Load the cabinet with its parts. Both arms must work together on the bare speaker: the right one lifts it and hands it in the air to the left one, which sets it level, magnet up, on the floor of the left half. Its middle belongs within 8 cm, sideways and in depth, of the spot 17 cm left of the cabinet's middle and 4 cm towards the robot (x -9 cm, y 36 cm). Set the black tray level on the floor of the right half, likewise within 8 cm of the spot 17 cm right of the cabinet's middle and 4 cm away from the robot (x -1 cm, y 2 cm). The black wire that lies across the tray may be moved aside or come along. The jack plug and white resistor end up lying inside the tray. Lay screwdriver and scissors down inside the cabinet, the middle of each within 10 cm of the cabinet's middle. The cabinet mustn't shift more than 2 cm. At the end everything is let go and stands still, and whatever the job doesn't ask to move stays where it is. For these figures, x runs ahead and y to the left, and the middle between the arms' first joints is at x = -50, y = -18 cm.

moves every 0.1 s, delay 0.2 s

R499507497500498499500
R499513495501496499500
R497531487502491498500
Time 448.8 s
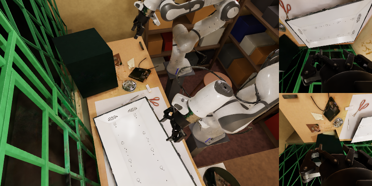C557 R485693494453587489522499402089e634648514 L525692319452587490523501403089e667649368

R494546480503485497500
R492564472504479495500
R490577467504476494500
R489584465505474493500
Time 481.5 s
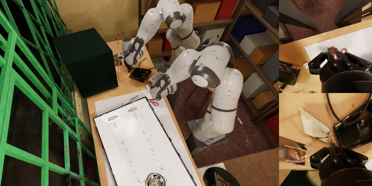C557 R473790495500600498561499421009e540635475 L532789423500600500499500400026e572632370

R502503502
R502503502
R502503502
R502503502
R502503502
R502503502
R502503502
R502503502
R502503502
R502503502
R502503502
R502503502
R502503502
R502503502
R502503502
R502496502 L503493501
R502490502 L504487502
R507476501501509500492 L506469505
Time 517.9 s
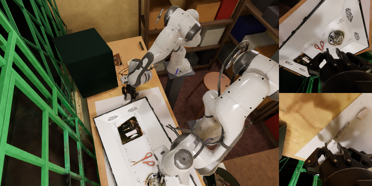C557 R474786416481591464587500452050e555641453 L521745284483598504479500402038e611622348

R497506500
R498506500
R498505500500500500460
R498505500500500500460
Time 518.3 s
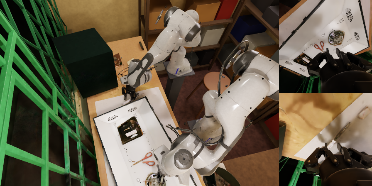C557 R474787416481591464587500452050e554641453 L521745284483598504479500402038e611622348

R498505500500500500460
R498504500501499500465
R499503500501500500476
R500502500501500500483
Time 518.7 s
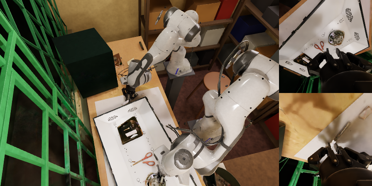C557 R473788416481591464588500452018e554642452 L521745284483598504479500402038e611622348

R501502501501500500483
R501502501501500500483
R501502501
R501502501
R501502501
R501502501
R501501501
R501501501
R501501501
R501501501
R501501501
R501501501
R501501501
R501501501
R501501501
R501501501
R501501501
R501501501
R501501501
R502495503 L501499494500501500500
R502489505 L503498487500502500500
R503471510 L508494470500504500500
R505453515 L513491455500506500500
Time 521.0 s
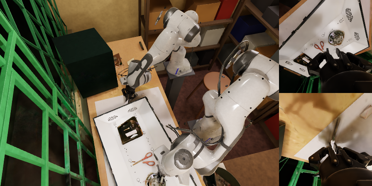C557 R473788416480591464588500452018e554641453 L521744284483598503478500402038e611622347

R508428520 L516490448500506499500
R512412522496502499490 L516490449501507499500
R517422517493502498490 L511493465502505499500
R525430506492503497490 L506495477503504499500
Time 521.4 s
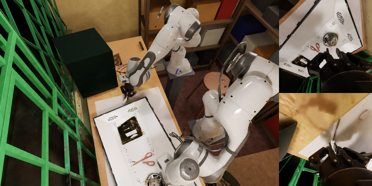C557 R469774421479593471588506453018e556635464 L525741269482598502473497404038e609622345

R528446500492504496490 L503498489503503499500
R527451493494505497490 L503498491503503499500
R527455489494505497490 L504498494502502499500
R527465466494508498490 L504498495502502499500
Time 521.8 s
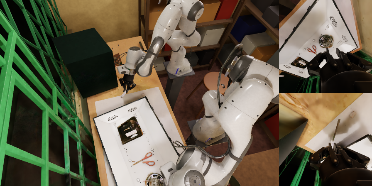C557 R471760421479593469588504452018e559627480 L525741265482598503471497404038e607622343

R526474445494511498490 L504498497
R524485428495513498490 L504499498503502499500
R519495419497514499490 L505499499
R511501415499515500490 L505499499
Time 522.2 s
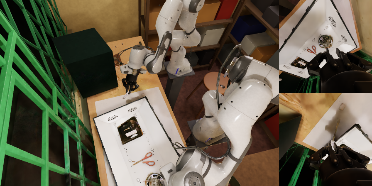C557 R479752407478592467584501446018e561625485 L525741264483598503471497404038e606623342

R506504413500515501490 L503499498
R503507412500515501490e507526433 L502499499
R502508411501515501490e508530434
R501509413501516500490
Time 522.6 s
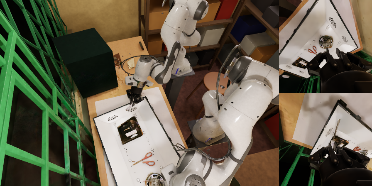C557 R485753378474591468576499435018e564631468 L527740263483598505469500405038e606623342

R500508414501516500490
R500507413501516500490
R501506411501515500490
R500507410501515501490
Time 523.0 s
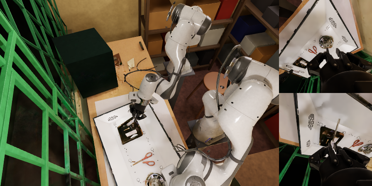C557 R489757355471591472567499426018e567640452 L527740264483598505469500405038e606623342

R499507410501515501490
R497516423501513502490
R496525435501512502490
R494530458500509502490
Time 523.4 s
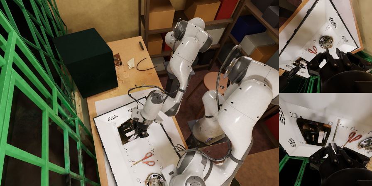C557 R492764329468592477557499418018e570658435 L527740264483598505469500405038e606623342

R491530475500506502490
R489519487499504501490
R489506492498504500490e491512495
R492494493498503499490
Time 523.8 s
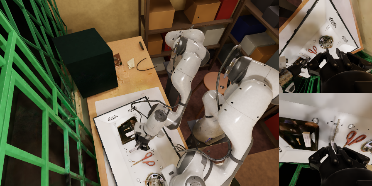C557 R493777322465592480554502416018e569669428 L527740264483598505469500405038e606623342

R494494497498503499490
R495494498
R496494499
R497494499
